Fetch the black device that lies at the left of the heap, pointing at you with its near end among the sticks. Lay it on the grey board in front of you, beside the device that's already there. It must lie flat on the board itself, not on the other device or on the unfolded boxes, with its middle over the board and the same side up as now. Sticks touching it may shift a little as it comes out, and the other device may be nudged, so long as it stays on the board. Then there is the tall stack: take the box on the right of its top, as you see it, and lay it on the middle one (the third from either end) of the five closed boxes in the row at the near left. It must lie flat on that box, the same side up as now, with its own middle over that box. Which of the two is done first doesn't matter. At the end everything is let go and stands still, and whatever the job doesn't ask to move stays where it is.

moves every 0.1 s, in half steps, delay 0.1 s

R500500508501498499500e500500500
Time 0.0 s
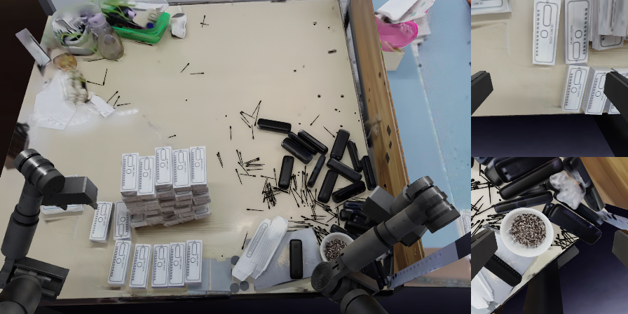C563 R601786339502600500573499431080e559766302 L390783355502600503600497502080e365763303

R499498534504492493500e501500501 L504504496
R499498565507484487500e503498503 L506504497
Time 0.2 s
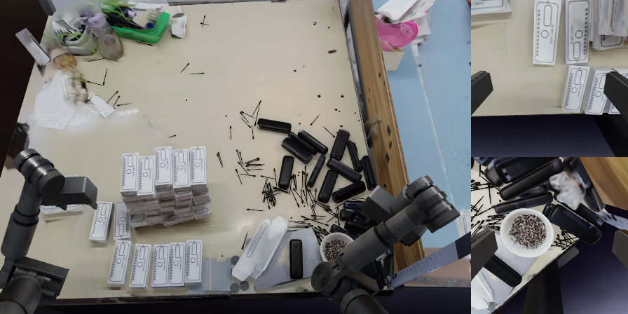C563 R601786342504600501574498432080e559766302 L390783355502600503600497502080e365763303

R493498596510478482500e504498507 L504502499
R480498623515474478500e507498507
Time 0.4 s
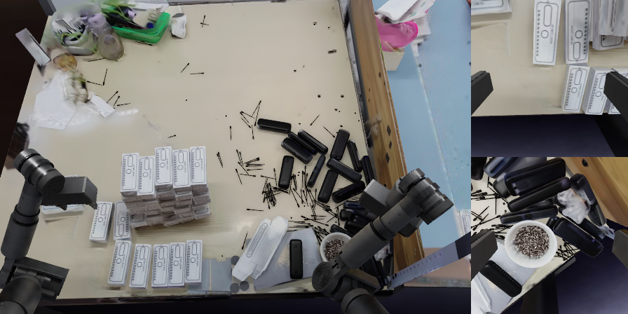C563 R601786348508600503577496436080e559766302 L390783355502600504600497502080e365763303

R459500642517468478500e508500509 L503502497
R437506650520466481500e510500510 L503504497
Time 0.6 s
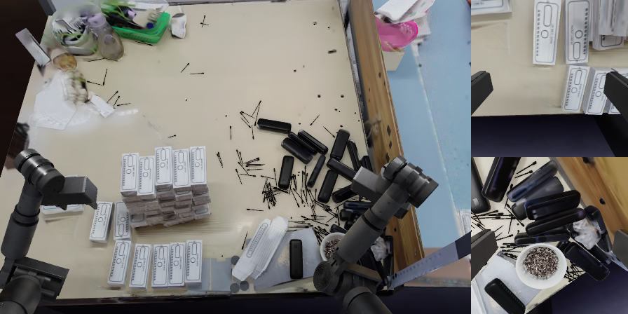C563 R598787366517598513584492446080e560766303 L390783355502600504600497502080e365763303

R413516651520466483500e511500509
R390532642520466486500e513500510
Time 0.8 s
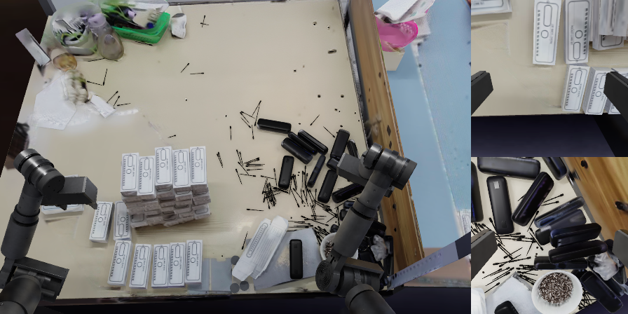C563 R589788382521595523589491456080e562766304 L390783355502600504600497502080e365763303

R376548628518468493500e514500509
R371564603513472499500e515500510
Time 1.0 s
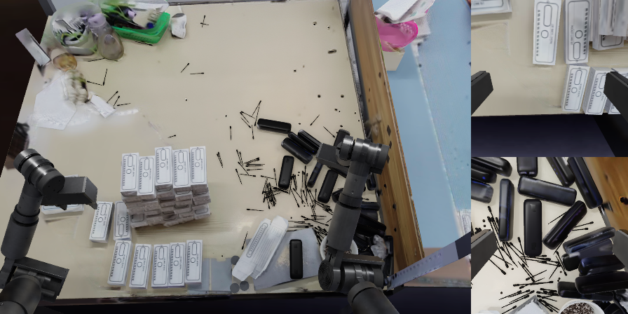C563 R580792393521593530592491463080e563766305 L390783355502600504600497502080e365763303

R376576579510478502500e517498512
R389586558507482504500e515500510
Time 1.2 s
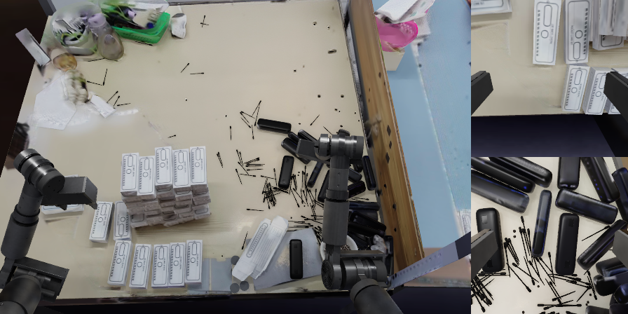C563 R563801405517591538596493472080e565766306 L390783355502600504600497502080e365763303

R405592537503486506500e514500509
R423588521500492506500e511498509
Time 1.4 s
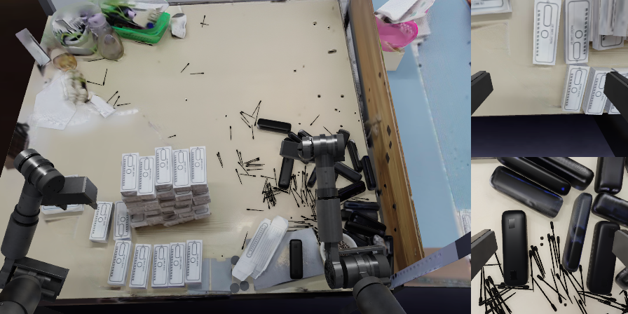C563 R553811410513591540597496477080e566766307 L390783355502600504600497502080e365763303

R446574510500496506500e510498507
R463556505499498504500e508500506
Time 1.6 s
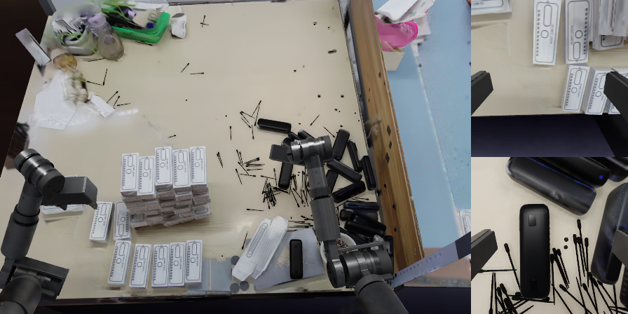C563 R548817411511591540598498478080e567766308 L390783355502600504600497502080e365763303

R479534501e504498504
R490510501e501498501
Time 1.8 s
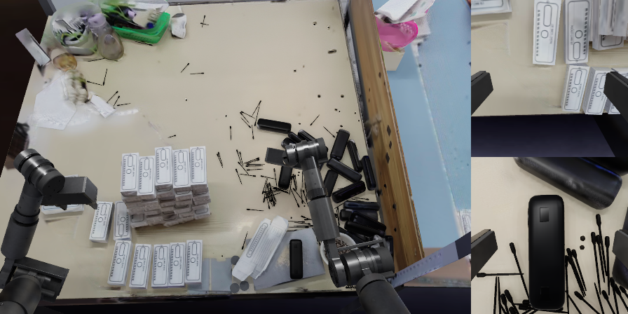C563 R545823411510591539598499478080e568766308 L390783355502600504600497502080e365763303

R493500501
R494498503
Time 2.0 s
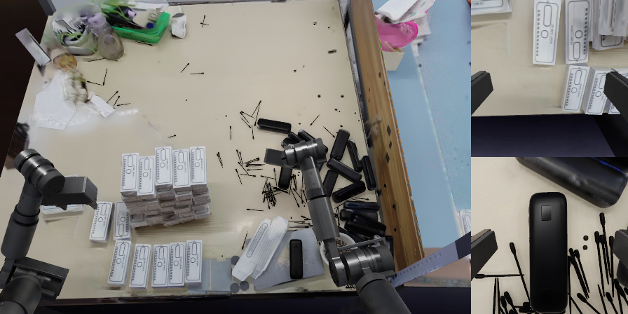C563 R545823411510591539598499478080e568766308 L390783355502600504600497502080e365763303

R493498501
R494496500
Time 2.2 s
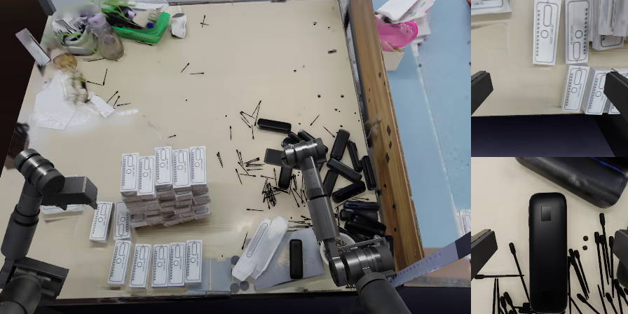C563 R545823411510591539598499478080e568766308 L390783355502600504600497502080e365763303

R494496500
R493498501
R493500501
R493498501
R494498500
R494498500
R494498500
R494498503
R494498503
R493498501
R491508506500498503500
R491516508
R494520508500498503494
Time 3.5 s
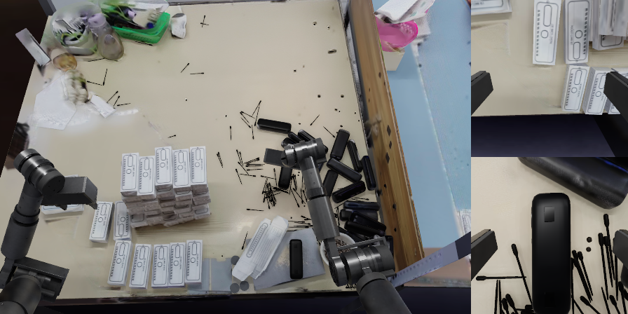C563 R544825412509591539598499479080e568765309 L390783355502600504600497502080e365763303

R494522511501498501494
R494522508501498501492
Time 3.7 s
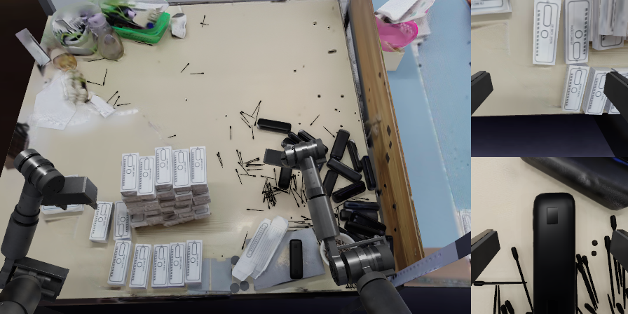C563 R544827413508591540598500479076e568765309 L390783355502600504600497502080e365763303

R494522506499498501494
R496524504499500501495
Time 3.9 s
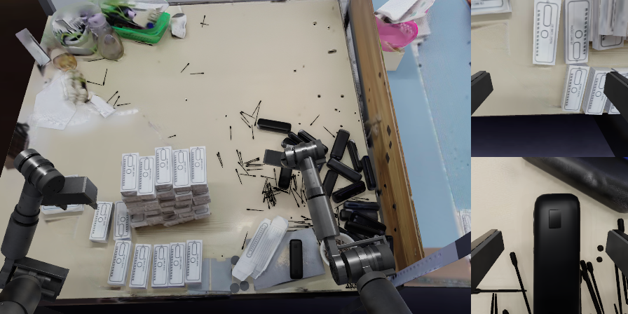C563 R544830414508592540598500480069e568765309 L390783355502600504600497502080e365763303

R497522506
R497522503
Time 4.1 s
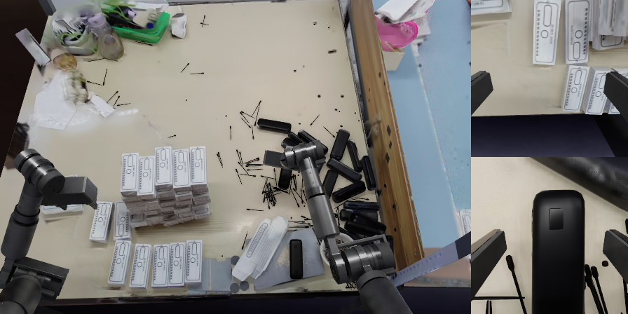C563 R544832414508592540598501480067e568764310 L390783355502600504600497502080e365763303

R497522503
R497514503500500500494
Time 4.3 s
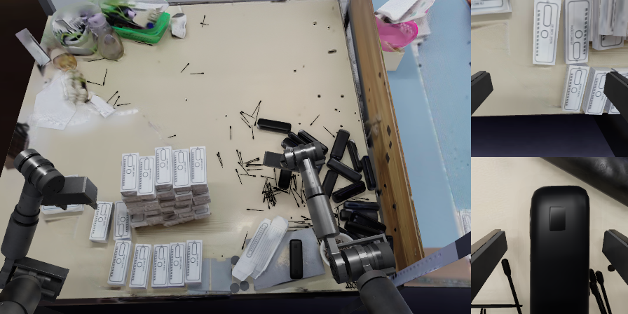C563 R544835414507592540598501480066e568764310 L390783355502600504600497502080e365763303

R497504500500500500494
R497498500500498500487
